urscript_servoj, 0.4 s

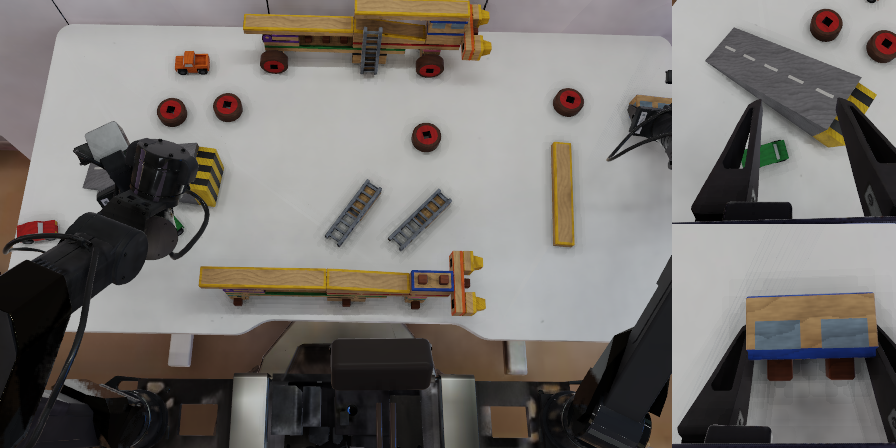R joints -25 147 -84 -20 14 -12, 536 -542 14, 74 -10 -67, -13 -99 0, 63. L joints -21 89 -44 5 35 -39, 328 304 203, 68 34 -65, 48 -88 5, 47. Camera -1 33 954, 32 0 -95, 0 -100 0
servoj([-0.4421, 2.5727, -1.4687, -0.3405, 0.2433, -0.2061]) # right
rq_move(89) # right
servoj([-0.3740, 1.5613, -0.7724, 0.0801, 0.6170, -0.6800]) # left
rq_move(131) # left

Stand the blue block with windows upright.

servoj([-0.4391, 2.4654, -1.4759, -0.1504, 0.2567, -0.2019]) # right
rq_move(198) # right
rq_move(130) # left
